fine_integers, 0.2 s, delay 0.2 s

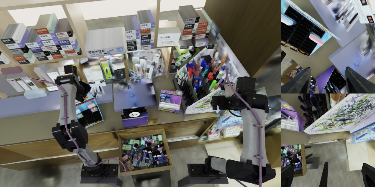R 277 -350 319, 49 1 -87, 1 -100 -1, 90. L 373 392 264, 32 1 -95, 86 -43 29, 47. Camera -133 43 1016, 56 3 -83, 0 -100 -3
27656,-34999,31863,-30278,-106,-7983,8960,37275,39234,26415,24891,15777,4221,4669

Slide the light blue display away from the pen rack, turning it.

27656,-34999,31863,-30278,-107,-7983,8960,38813,40594,25231,21292,20670,2955,4128
